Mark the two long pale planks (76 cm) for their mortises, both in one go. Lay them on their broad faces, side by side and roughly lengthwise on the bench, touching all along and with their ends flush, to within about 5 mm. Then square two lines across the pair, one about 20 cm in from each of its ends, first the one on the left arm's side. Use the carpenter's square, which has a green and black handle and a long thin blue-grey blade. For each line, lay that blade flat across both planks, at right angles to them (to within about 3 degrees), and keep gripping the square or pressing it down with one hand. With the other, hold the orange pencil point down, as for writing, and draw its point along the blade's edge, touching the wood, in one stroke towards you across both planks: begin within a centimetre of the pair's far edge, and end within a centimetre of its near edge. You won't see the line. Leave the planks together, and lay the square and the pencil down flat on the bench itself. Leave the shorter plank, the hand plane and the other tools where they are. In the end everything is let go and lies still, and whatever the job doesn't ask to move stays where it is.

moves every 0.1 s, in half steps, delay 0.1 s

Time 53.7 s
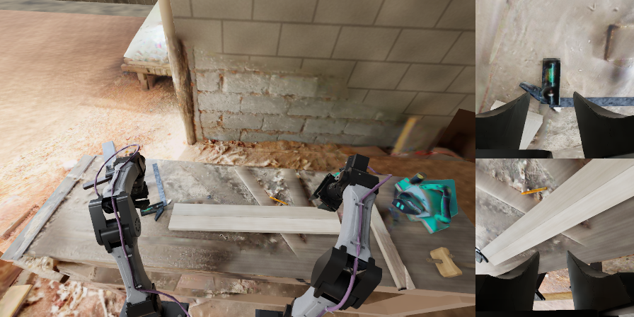C548 R577667352493591541573533440040 L400699364467593486457498590069

R456548585471582538500 L525486480486558469500
R454556585470584534500 L531500478484572461500
R452560585468584530500 L536506476485580457500
R451570581466586528500 L536508474487584455500
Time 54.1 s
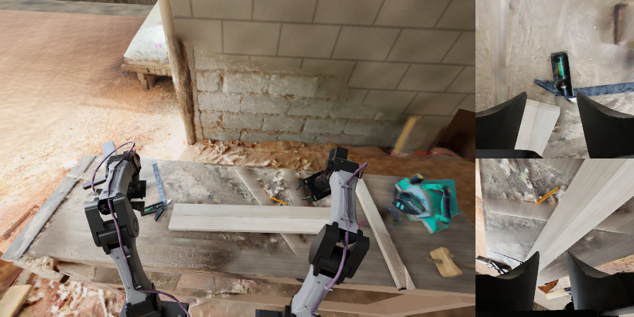C548 R568675365487594530538533414040 L402697360476596487480508598074

R453578577464586524500 L534510474489586455500
R453584569465586520500 L532510474493586455500
R456588563465584514500 L530510474497588456500
R461590552467574510500 L528508476501588456500
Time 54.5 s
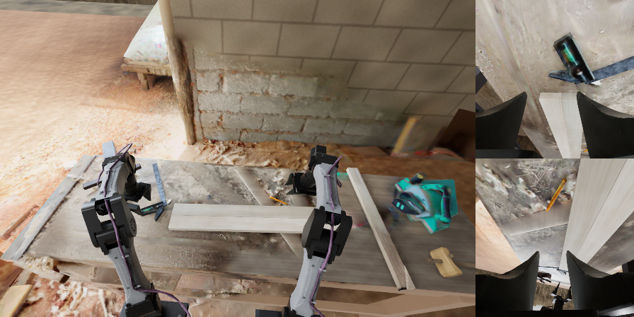C548 R559687377484597518498518402040 L405697357491599489520512597074

R467592544470568506500 L526508476505590456500
R480590531476552502500 L522508477509590456500
R488586523480542499500 L519508479513588459500
R497574514488526497500 L517508483517588459500
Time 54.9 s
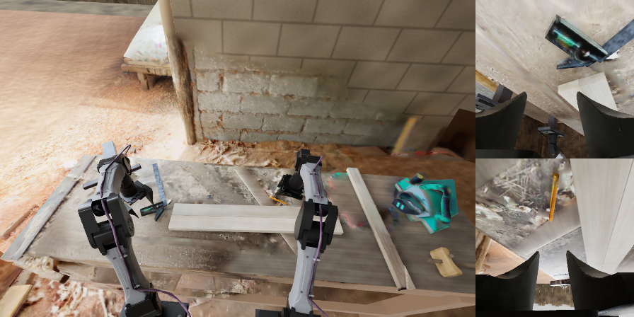C548 R553700383483598509468503405040 L405697354505600493558503581074

R500570502488516495500 L517508487521588461500
R499558492488508497500 L515508491527588462500
R499548490488504497500 L514506493530586464500
R499540490490502497500 L512506497534586464500
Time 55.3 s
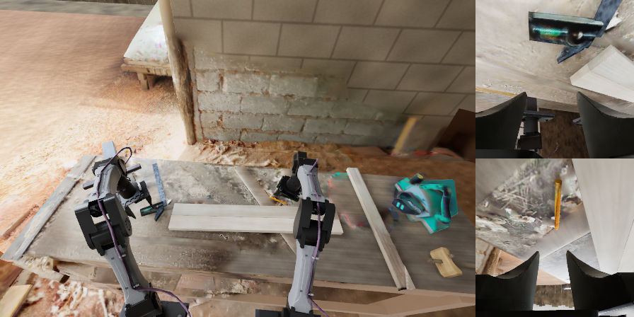C548 R553705385484598510460502409040 L405698353519598498584485552074

R499536492490500495500 L510506501538584466500
R499536490490500495500 L510508507542584469500
R497534490492500495500 L509508509546582469500
R497534490490500497500 L511508513550580471500
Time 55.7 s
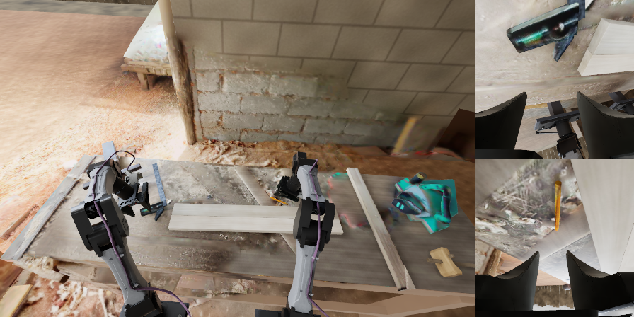C548 R554706385484598510459502409040 L404698353532595505594467513074

R497532490490500497500 L511506517552578471500
R499528492492500497500 L511504523556576474500
R499528492492500497500 L512502527560574476500
R499528492492498497500 L510498533565572480500
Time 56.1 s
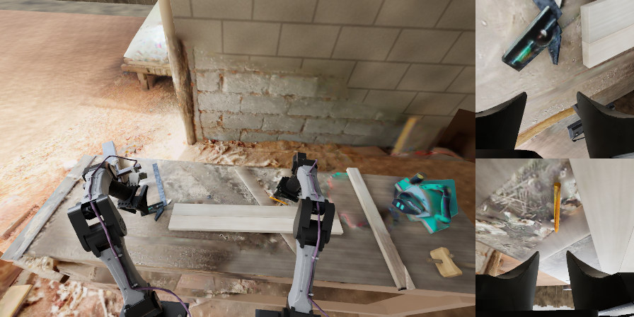C548 R553707385484598509459502409040 L403700355545589512587460472074

R499528492492498497500 L512494537569570480500
R499528492492498497500 L512492539571566483500
R499528492492500497500 L513490541573564485500
R499528492492500497500 L513492541571558487500
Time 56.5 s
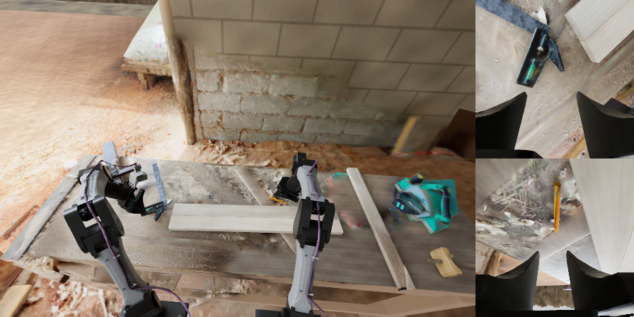C548 R553707385484598509459502409040 L401699359555581522570470436074

R499526492492500497500 L514496539569554488500
R499524492492498495500 L514514535561544490500
R499524492492498495500 L514530533555538492500
R499522492494498498500 L516536525539526490500
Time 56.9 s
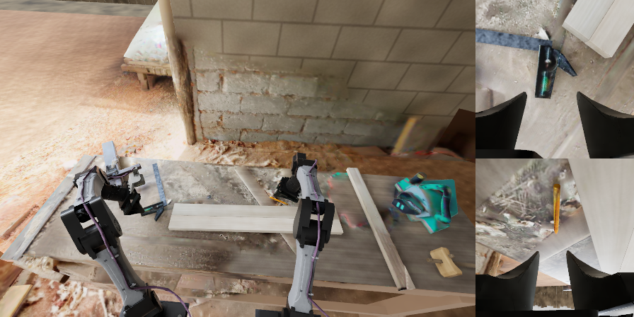C548 R553707385485598509459501409040 L401700364563572530551490415074

R498520494494500498500 L519534515525516490500
R499520492494500498500 L517518511517510491500
R499520492494500498500 L518504507511506491500
R499520492494500498500 L516498507509504491500
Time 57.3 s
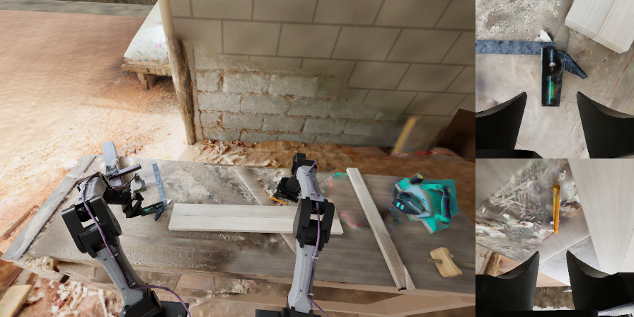C548 R553708385485598508459501409040 L401706365565569531544499410074

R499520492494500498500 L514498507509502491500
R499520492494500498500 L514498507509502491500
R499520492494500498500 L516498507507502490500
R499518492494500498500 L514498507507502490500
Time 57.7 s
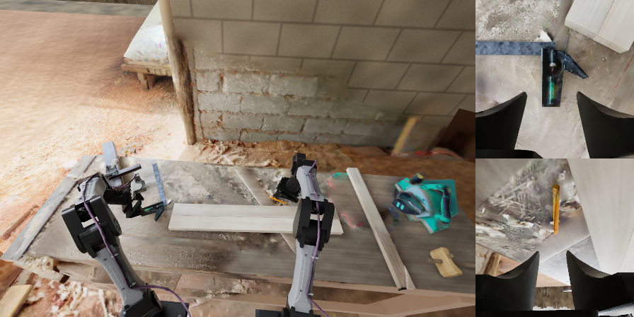C548 R553708385485599508459501409040 L401706365565569532544500410074

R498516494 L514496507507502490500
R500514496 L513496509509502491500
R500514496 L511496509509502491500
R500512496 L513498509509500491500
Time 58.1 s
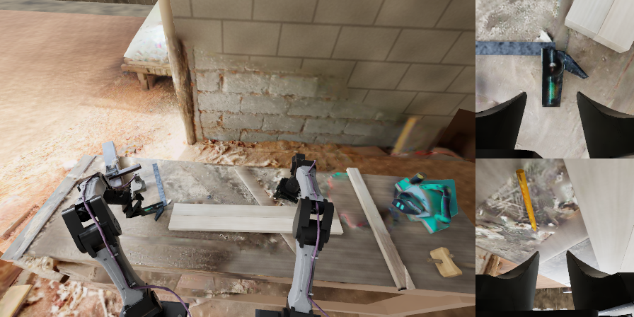C548 R553708384485599507459501409040 L401706365565569532543500410074

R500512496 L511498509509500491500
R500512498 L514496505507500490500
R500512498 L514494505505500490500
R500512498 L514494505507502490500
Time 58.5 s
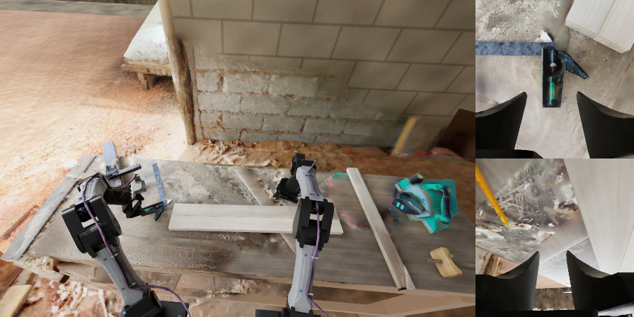C548 R553709384485599507459500409040 L401706365565568532543500410074

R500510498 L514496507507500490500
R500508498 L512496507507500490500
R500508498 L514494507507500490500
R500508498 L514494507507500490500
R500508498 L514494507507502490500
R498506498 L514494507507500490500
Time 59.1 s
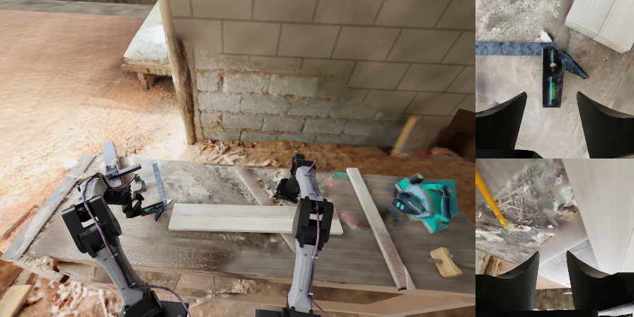C548 R553709384486599506459500409040 L401706365565568532543500410074

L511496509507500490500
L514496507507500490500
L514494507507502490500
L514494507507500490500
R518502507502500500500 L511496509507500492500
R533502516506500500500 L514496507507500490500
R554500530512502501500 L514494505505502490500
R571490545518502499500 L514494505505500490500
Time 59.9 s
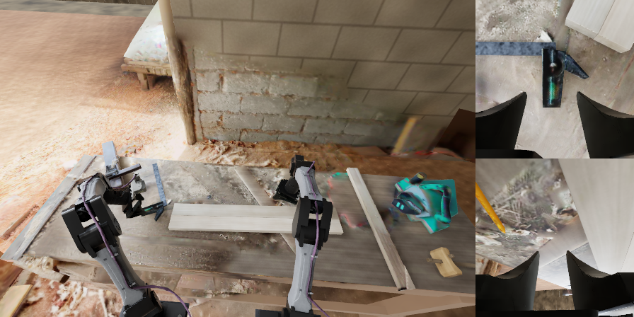C548 R554712384486599505459499409040 L401706365566568532543500410074

R583480551522502499500 L511496509507500492500
R581478551524500500500 L512494507507500490500
R565480546522498501500 L514494507507500490500
R556482540520496501500 L514496507507502490500
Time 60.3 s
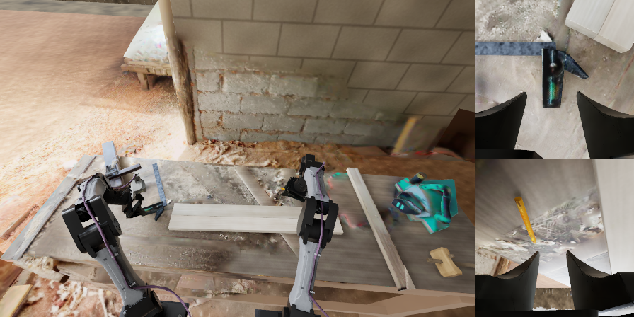C548 R566712390488598513455506411040 L401706365566568532543500410074

R540482533516496503500 L514494507507500490500
R530480528516494503500 L511494509507500490500
R521480521512496503500 L514494507507502490500
R513480515510496503500 L512494507507500490500
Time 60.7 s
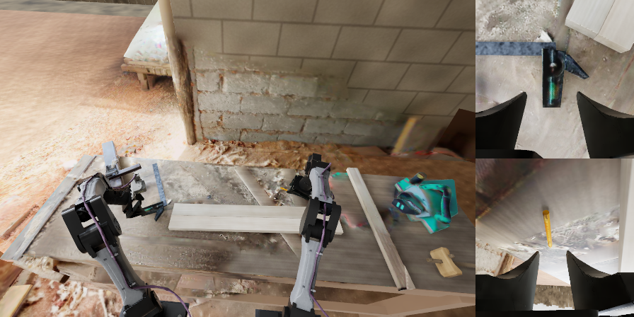C548 R572713394488598517455510411040 L401706365566568532543500410074

R509480513510496503500 L511494509507500492500
R507480509508496503500 L514494507507500490500
R507480509508496503500 L514496507507500490500
R509480509508498503500 L514496507507500490500
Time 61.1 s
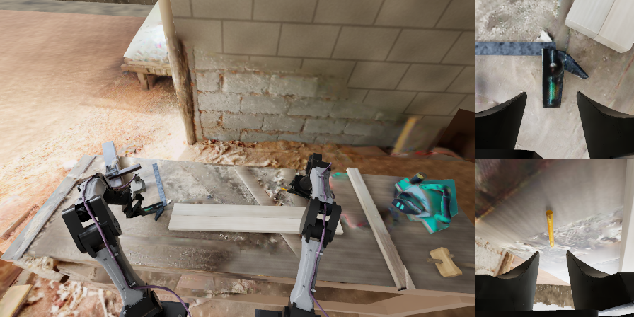C548 R572712394488598518456511411040 L401706365566568532543500410074

R509480509508498503500 L514494507507500490500
R509480509508498503500 L514494505505502490500
R509480509508498503500 L514494505505502490500
R509482509508498503500 L511494509507500492500
R509482509508498503500 L511494509507500492500
R505484508506498500500 L512494507507500492500
R501484508506498500500 L514494507507500490500
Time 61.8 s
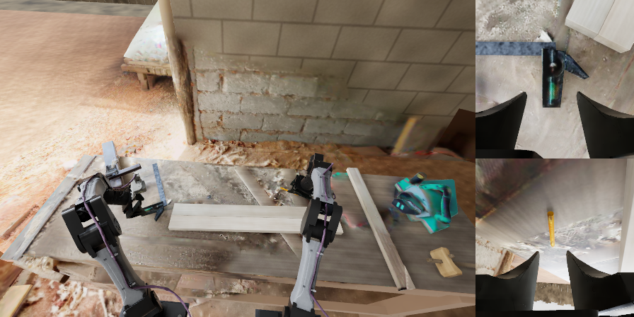C548 R573712394487597519456511411040 L401706365566568532543500410074

R501484508506498500500 L514494507507500490500
R501486508 L514494507507500490500
R501486508 L514494505507500490500
R501486508 L514494505505502490500
R502488506 L514494505507502490500
R502488506 L511494509507500492500
R502490506 L511494509507500492500
R502490506 L511494509507500492500
R504490506 L514494507507500490500
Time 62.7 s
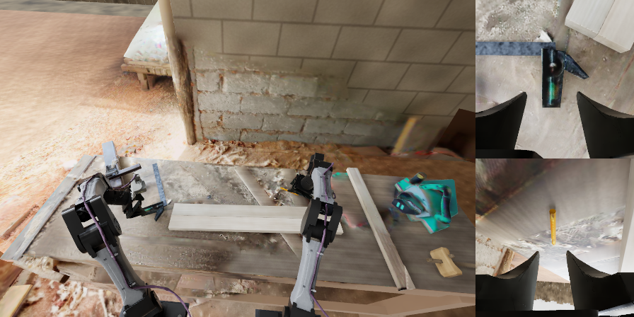C548 R573711395486597520456512411040 L401706365566568532543500410074

R502492504 L514494507507500490500
R502494502 L514494507507500490500
R502494502 L514494505507500490500
R502494502 L514494505505500490500
R502500500 L514494505505500490500
R502506500498500502500 L512492507507500490500
R502512496 L511494509507500492500
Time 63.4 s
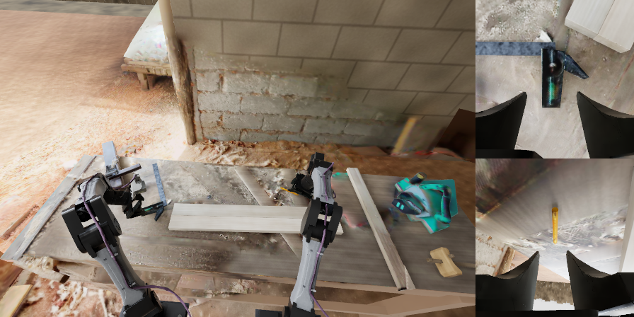C548 R573711395487597521457513411040 L401706365566568532543500410074

R502518494494500504500 L511492509507500492500
R502520494494500504500 L511492509507500492500
R504524496494500504500 L512492507507500490500
R504520498 L512492507507500492500
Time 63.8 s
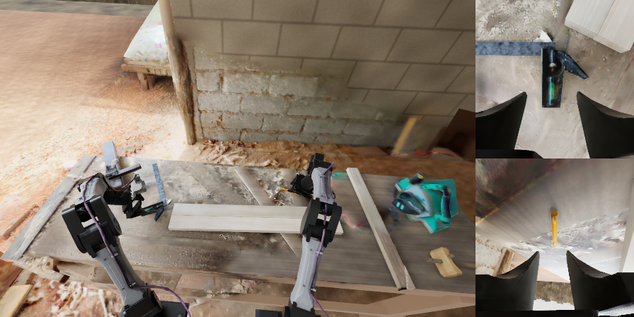C548 R573713395486597519456511411040 L401706365566568532543500410074

R506518498496502502500 L511494509507500492500
R504516498 L511492509507500492500
R504518498496502504500 L514492507507500490500
R504518498 L514492507507500490500
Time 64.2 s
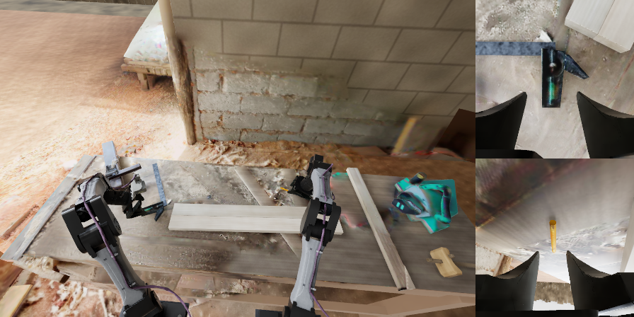C548 R574716395485597517456509411040 L401706365566568532543500410074

R504520498 L514492507507500492500
R504520498 L512492507507500492500
R502516496 L514492507507500490500
R502522496 L514492507507500490500
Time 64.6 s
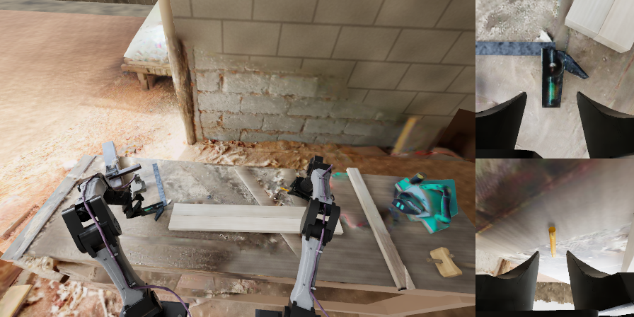C548 R574718395484597516456508411040 L401706365566568532543500410074

R500528494 L514492507507500490500
R499530490 L514492507507500490500
R499532488494500502500 L514492507507500490500
R499534488494500502500 L512492507507500492500
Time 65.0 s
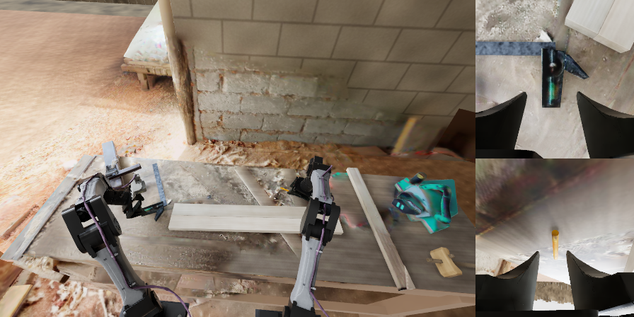C548 R574719396485597517456509411040 L401706365566568532543500410074

R499532490 L512492507507500492500
R499534488494500502500 L512494505505502492500
R499536490494500502500 L512494505505502492500
R499538488494500502500 L510496507506502494500
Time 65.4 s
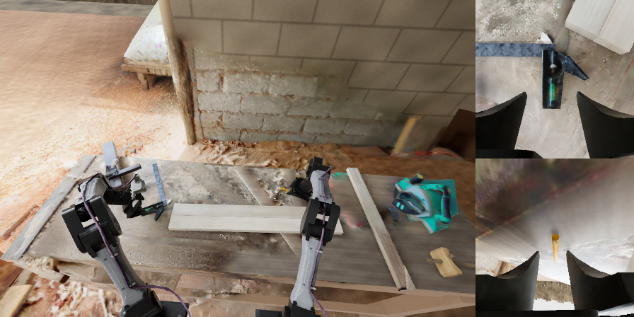C548 R574720396484597518456509411040 L401706366566567532544500410074

R499538486492500501500 L508496507504502494500
R500500500500500500500 L508496505504500494500
L508496507504502494500
L508496505504502494500
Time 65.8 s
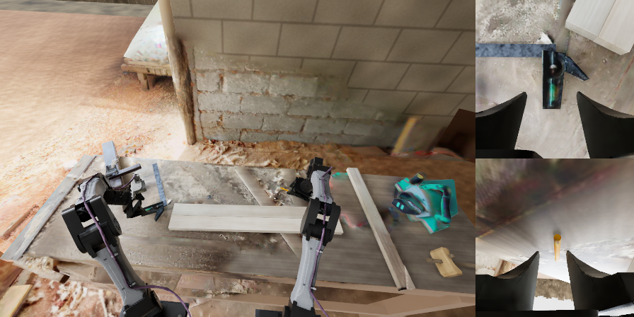C548 R574720397483597519456510411040 L402706366566567533544501410074

L508496507504500494500
R500506500 L508496507504500494500
R500510500 L508496505504500494500
R500508500500500500460 L508496505504500494500
R502510500500500500460 L508496505504500494500
R500510496498500500482 L508496505504500494500
R498510496498500500494 L508496505504500494500
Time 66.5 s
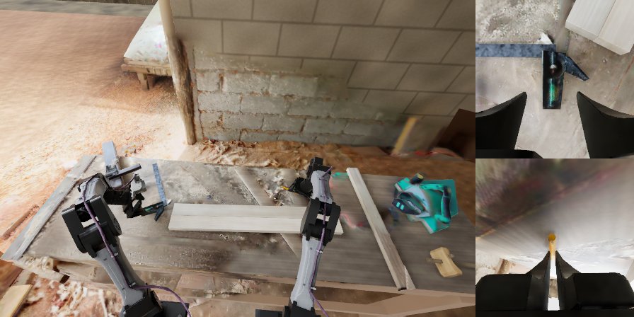C548 R574720397483597520456511411007 L402706366567567533544501410074

R498510496498500500494 L508496505
R498510496498500500494 L506498502
R502472504506500498494
R505434514514500495494
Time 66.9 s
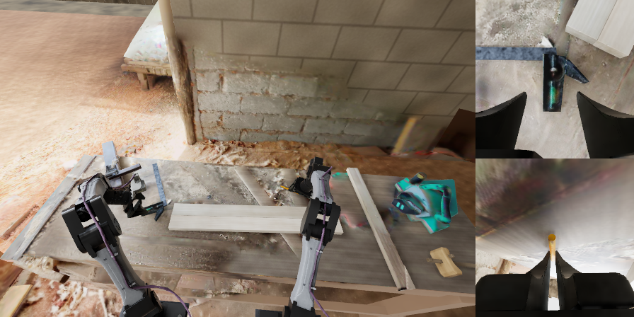C548 R574720397483596520456511411007 L402705366568565534544501410074

R504414506514500495494
R502396500512500495494
R495396484508494497494
R490408473504486496494
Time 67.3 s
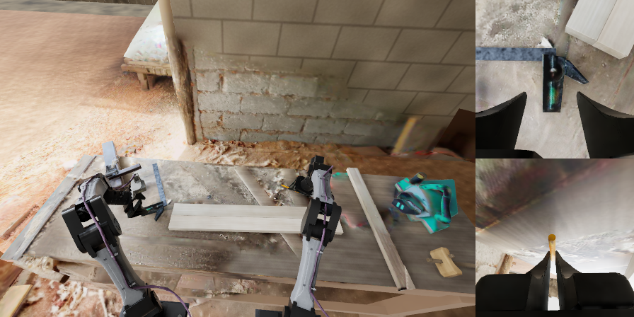C548 R574716397483596521456511411007 L403705366568565534544501410074

R481446459498470498494
R470478444492458499494
R469496446492454499494
R469506446490456499494
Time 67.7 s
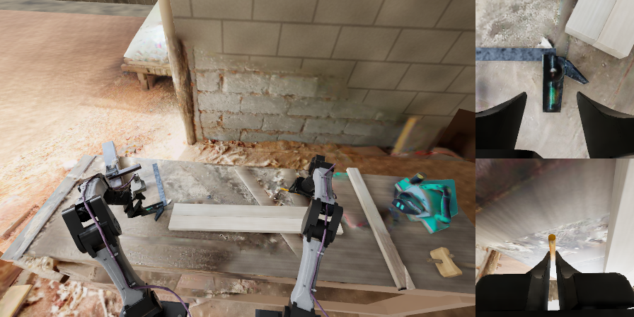C548 R571714389481597512467506406007 L403705366568565534544501410074

R476514462494468500494
R480524475498476500494
R483524483500486500494
R488516493502490500494
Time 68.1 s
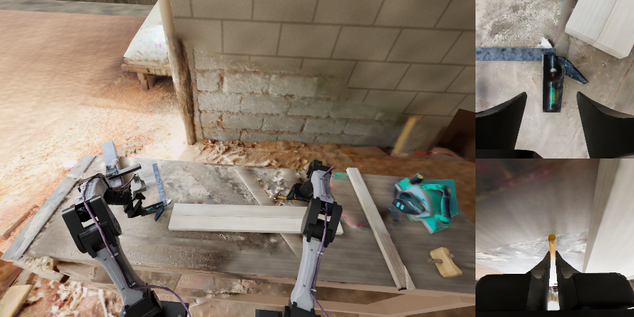C548 R569719383478598505481500402007 L403705366568565534544501410074

R490504493500494498494
R492504493
R492504493
R492504493
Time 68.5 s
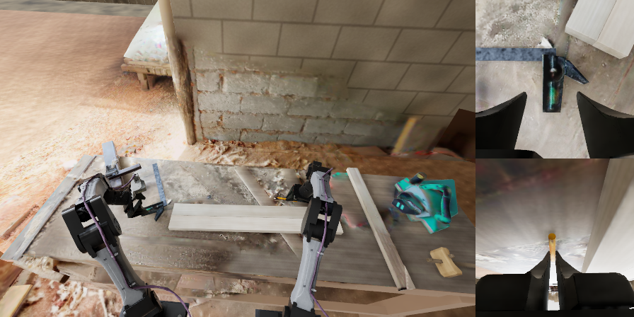C548 R569720383478597505483502401007 L403705366568565534544501410074

R492504493
R492504493
R492502493
R492502493
R492500493498496498534
R492498493498496498534
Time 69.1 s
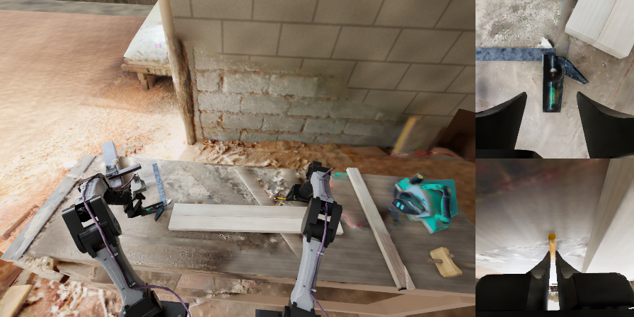C548 R569720383478597505483502401011 L403705366568565534544501410074

R488482497497498490524
R484468501495500480500
R480454505494502470500
R481442511494504466500
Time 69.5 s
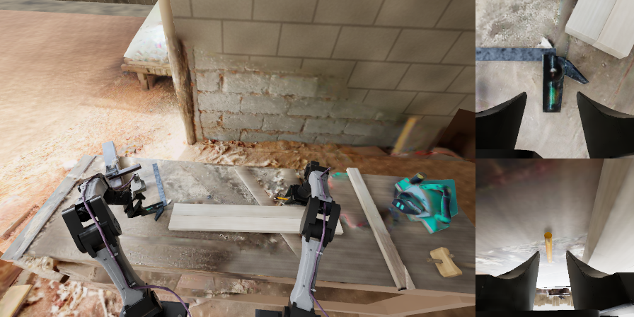C548 R567720382482598501485499401039 L403705366568565534544501410074

R493440520500506470500
R507448522504508474500
R513474511503508482500
R512490507501508488500
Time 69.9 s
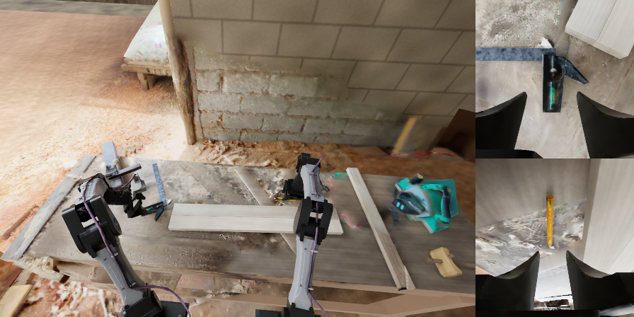C548 R563713383494600500486499401039 L403705366568565534544501410074

R506496500498506494500
R502496500500504496500
R502496504
R500496500
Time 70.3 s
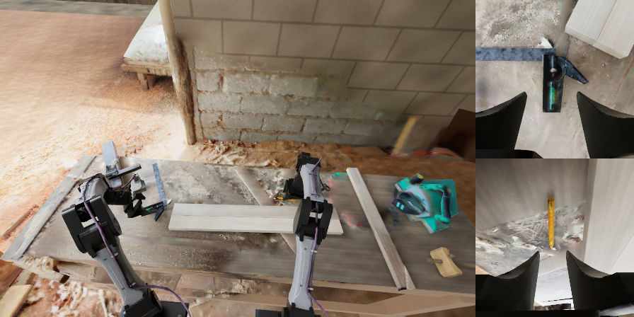C548 R564713384497600499484499401039 L403705366568565534544501410074

R500496500
R500496500
R500496500
R500496500
R500494500
R500494502
R500494502
R500494502
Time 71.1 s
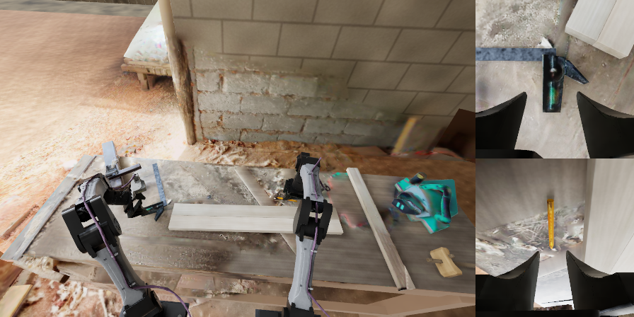C548 R565713384498600499484499401039 L403705366568565534544501410074

R500494502
R500494502
R500494500
R500494502
R500494500
R500494500
R500494502
R500494500
R500494502
R500494500
R500494502
R498500498498500500500
R498506496
R498510498498502500500
R497516492
R497520490494502500500
R497520490494502502500
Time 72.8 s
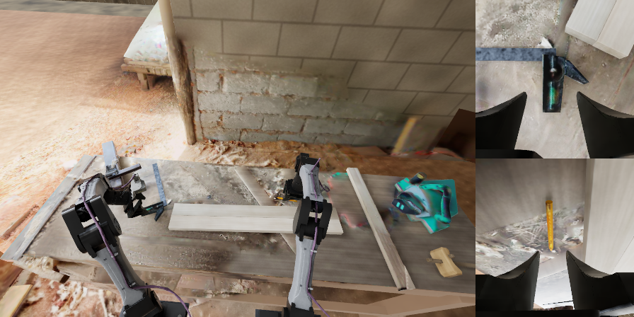C548 R564714383498600498483498402039 L403705366568565534544501410074

R497516492
R497520492
R496522494
R498516500498502500500
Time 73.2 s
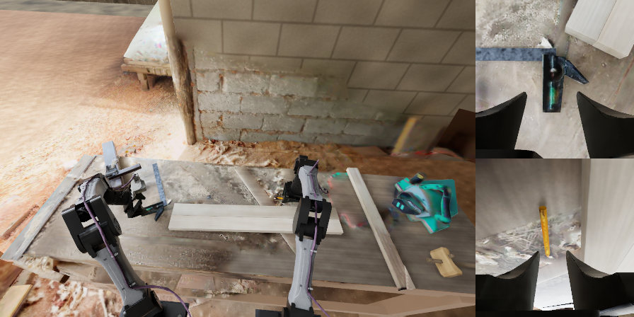C548 R564717382498600496482496402039 L403705366568565534544501410074

R498512500
R498516500
R498522498
R500526498
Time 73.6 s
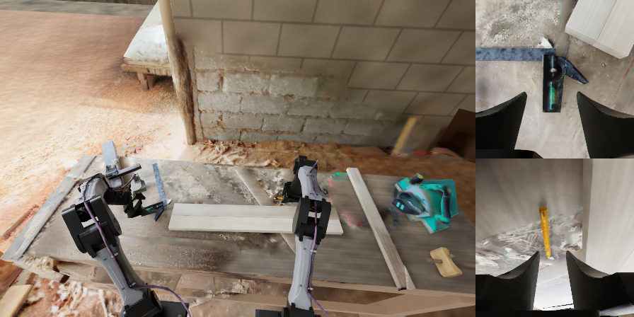C548 R564718383498600497481496402039 L403705366568565534544501410074

R499530492
R498530494
R499530492
R498528494
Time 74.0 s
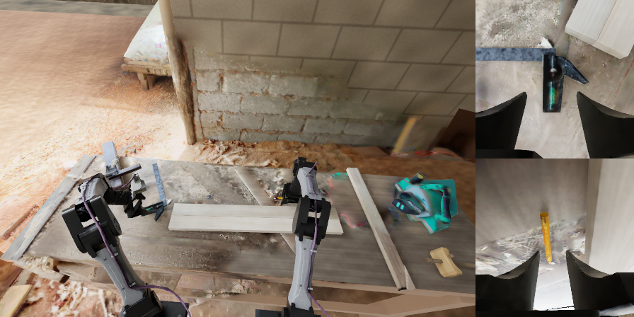C548 R564720383498600497481497402039 L403706366568565534544501410074

R500500500500500500500
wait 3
L500506500
L500512502
L500518500500502498500
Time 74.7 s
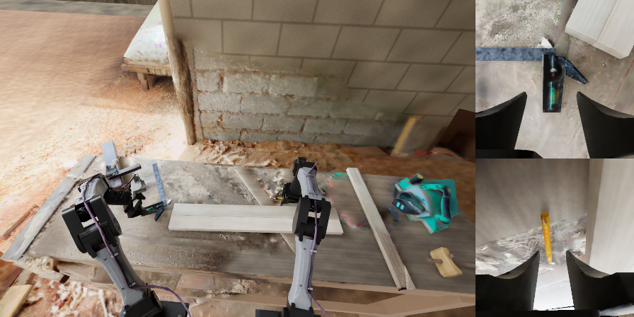C548 R564720383498600497481497402039 L403706366568565534544501410074

L500514500
L500520500
L500522502
L500524502
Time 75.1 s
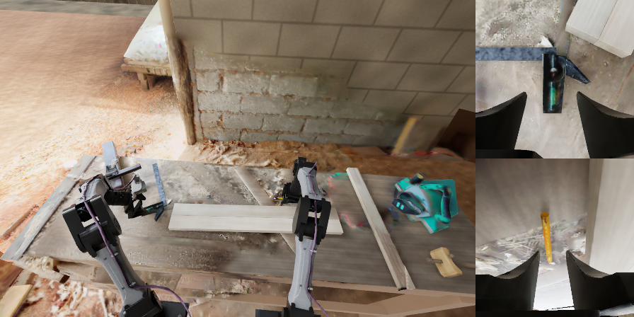C548 R564720383498600497481497402039 L402707367568565534543501410074

L500520500
L502522500500502496500
L502524500
L500526500
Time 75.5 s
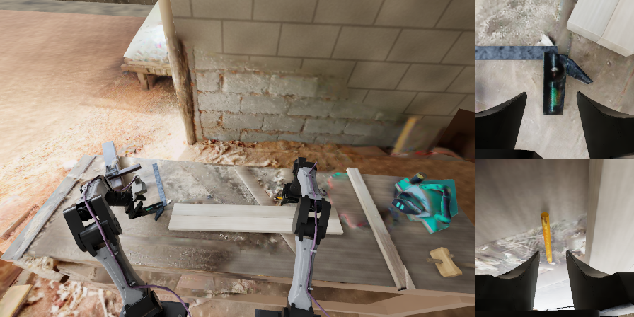C548 R564720383498600497481497402039 L402709367568564534543502410074

L502526498
L500526498
L500524498
L500524498
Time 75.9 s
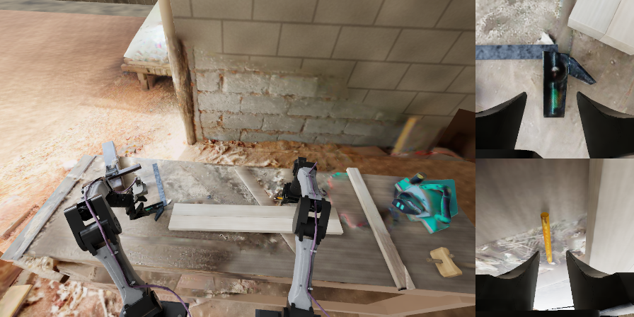C548 R564720383498600497481497402039 L402712367569564534542502410074

L500526498
L502524498
L502526496
L502526496
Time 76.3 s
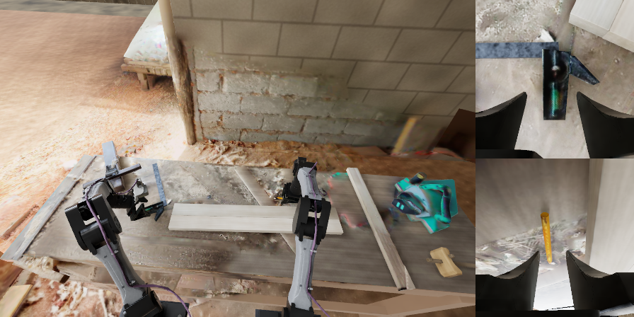C548 R564720383498600497481497402039 L402714367569564534542503409074

L502524496
L502524496
L502526498
L502524498
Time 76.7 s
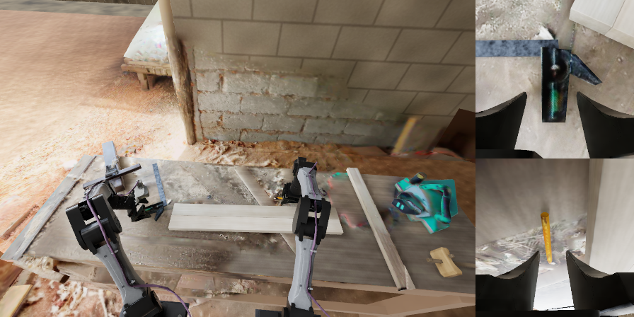C548 R564720383498600497481497402039 L402716367569564534542503410074

L502530496
L500500500500500500500
L500500500
hold
